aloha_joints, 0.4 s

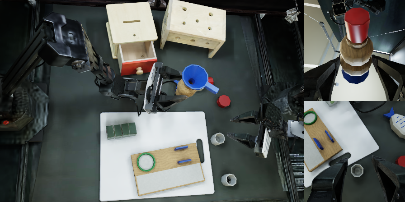R joints 47 -18 54 117 -54 -66, -89 -177 138, 29 70 -65, 90 -43 -6, 41. L joints 11 33 36 -159 103 -9, 7 -19 218, -21 -82 54, 97 -26 -1, 52. Camera -252 200 863, 32 -18 -93, -6 -98 17
[0.186, 0.570, 0.630, -2.776, 1.793, -0.160, 0.83, 0.818, -0.314, 0.936, 2.049, -0.942, -1.147, 0.66]

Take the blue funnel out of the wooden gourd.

[0.186, 0.570, 0.630, -2.776, 1.793, -0.160, 0.64, 0.678, -0.390, 0.704, 2.038, -1.040, -1.428, 0.64]
